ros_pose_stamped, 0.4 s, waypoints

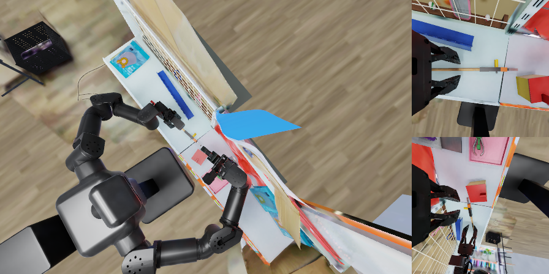R 437 -9 138, -15 59 -79, -26 75 61, 27. L 377 247 41, 5 -15 -99, -97 -26 -1, 38. Camera 418 -52 1194, 6 10 -99, 84 -55 0
right_pose: {position: {x: 0.4371, y: -0.0091, z: 0.1378}, orientation: {x: 0.148, y: -0.935, z: -0.322, w: 0.029}}
right_gripper: {position: 0.0272}
left_pose: {position: {x: 0.3773, y: 0.2469, z: 0.0407}, orientation: {x: 0.790, y: -0.608, z: 0.064, w: 0.046}}
left_gripper: {position: 0.0383}

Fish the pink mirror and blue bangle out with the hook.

right_pose: {position: {x: 0.4369, y: -0.0091, z: 0.1377}, orientation: {x: 0.148, y: -0.935, z: -0.322, w: 0.029}}
right_gripper: {position: 0.0281}
left_pose: {position: {x: 0.3337, y: 0.4031, z: 0.0396}, orientation: {x: 0.788, y: -0.602, z: 0.104, w: 0.078}}
left_gripper: {position: 0.0401}
